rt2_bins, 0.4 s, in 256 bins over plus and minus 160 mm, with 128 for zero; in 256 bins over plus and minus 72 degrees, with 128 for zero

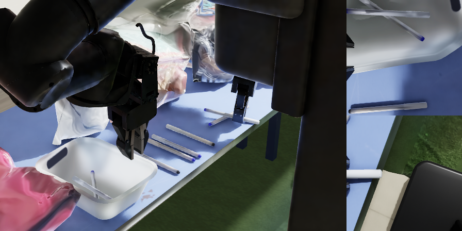R 126 -191 19, 10 3 -99, -36 93 0, 21. L 146 188 103, 8 -5 -100, -11 -99 4, 21. Camera -499 881 724, 53 -68 -50, -79 -62 0

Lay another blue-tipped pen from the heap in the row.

0 128 128 128 128 128 128 255 125 153 121 137 130 126 202
